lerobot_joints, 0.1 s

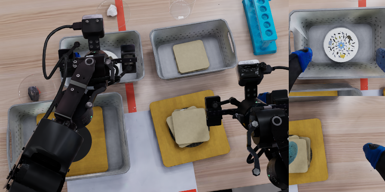R joints -13 30 -3 107 26 -13 -59, 261 -231 110, 50 -4 -87, -5 -100 1, 94. L joints -36 -4 39 55 -28 25 49, 415 53 94, 53 -5 -85, -7 -100 1, 94. Camera 51 5 903, 30 -4 -95, -14 -99 0
{"right_j1.pos": -12.9, "right_j2.pos": 30.2, "right_j3.pos": -3.3, "right_j4.pos": 107.1, "right_j5.pos": 25.9, "right_j6.pos": -12.6, "right_j7.pos": -59.0, "right_grip.pos": 100, "left_j1.pos": -35.7, "left_j2.pos": -4.4, "left_j3.pos": 39.5, "left_j4.pos": 55.1, "left_j5.pos": -28.3, "left_j6.pos": 25.3, "left_j7.pos": 49.4, "left_grip.pos": 99}

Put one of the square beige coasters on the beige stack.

{"right_j1.pos": -15.7, "right_j2.pos": 23.2, "right_j3.pos": -13.5, "right_j4.pos": 113.7, "right_j5.pos": 15.4, "right_j6.pos": -21.2, "right_j7.pos": -60.5, "right_grip.pos": 100, "left_j1.pos": -27.1, "left_j2.pos": -18.1, "left_j3.pos": 40.7, "left_j4.pos": 79.0, "left_j5.pos": -29.5, "left_j6.pos": 20.2, "left_j7.pos": 57.7, "left_grip.pos": 100}
